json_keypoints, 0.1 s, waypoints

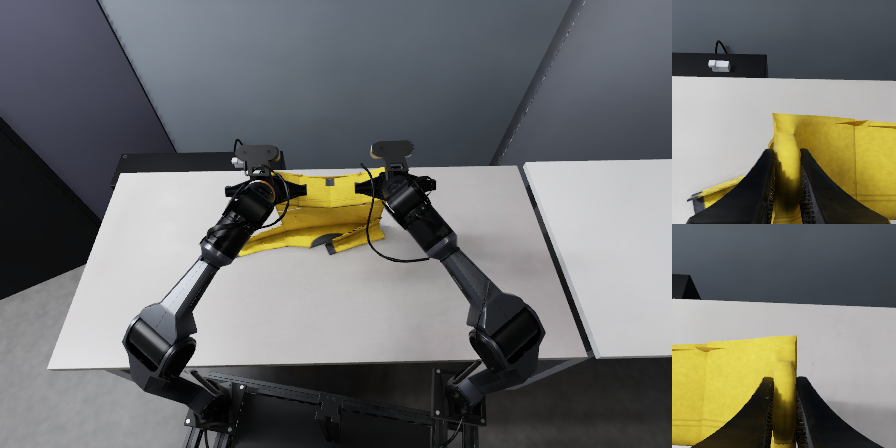R 392 -133 368, 77 -1 -64, 0 -100 2, 12. L 392 130 365, 77 1 -64, 0 -100 -1, 12. Camera -136 -2 1013, 54 -1 -84, -3 -100 -1
{"right": {"points": [299.8, -131.9, 444.4, 391.9, -117.2, 367.3, 391.9, -148.9, 367.8]}, "left": {"points": [299.3, 128.7, 441.5, 391.7, 113.7, 364.7, 391.7, 145.3, 365.1]}}

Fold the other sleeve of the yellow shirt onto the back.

{"right": {"points": [310.7, -133.0, 437.9, 403.2, -123.4, 361.4, 403.2, -143.4, 361.5]}, "left": {"points": [310.6, 129.0, 436.8, 403.4, 121.2, 360.5, 403.3, 141.2, 360.9]}}
